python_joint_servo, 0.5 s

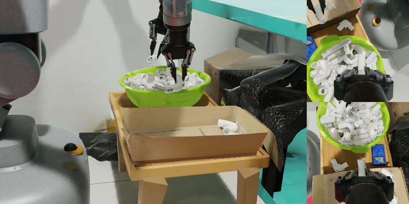R joints 36 53 -91 101 59 -41 -18, 452 -58 153, 12 26 -96, 99 -11 9, 19. L joints -42 -60 94 -87 -29 20 70, 417 148 180, -25 2 -97, -86 44 24, 19. Camera 186 -1129 477, 16 93 -33, 98 -17 0
right.servo_j([0.623, 0.930, -1.586, 1.763, 1.036, -0.708, -0.312])
right.gripper.move(0.019)
left.servo_j([-0.742, -1.044, 1.648, -1.522, -0.504, 0.348, 1.217])
left.gripper.move(0.019)

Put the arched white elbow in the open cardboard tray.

right.servo_j([0.698, 0.869, -1.682, 1.730, 1.157, -0.694, -0.276])
right.gripper.move(0.004)
left.servo_j([-0.740, -1.083, 1.639, -1.516, -0.565, 0.401, 1.188])
left.gripper.move(0.004)
